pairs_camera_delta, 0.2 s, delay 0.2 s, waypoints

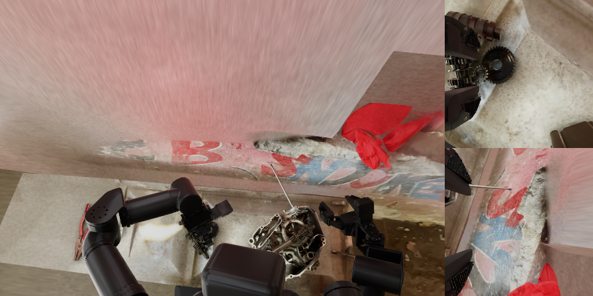R 399 181 1098, -18 -45 88, 97 -23 8, 82. L -71 349 1229, 6 49 87, 48 75 -46, 45. Camera 1300, -1 -43 -90

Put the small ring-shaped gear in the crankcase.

L: position x=+2 y=+15 z=+23 rotation rx=-0.4 ry=-0.3 rz=+0.1 grip=-45
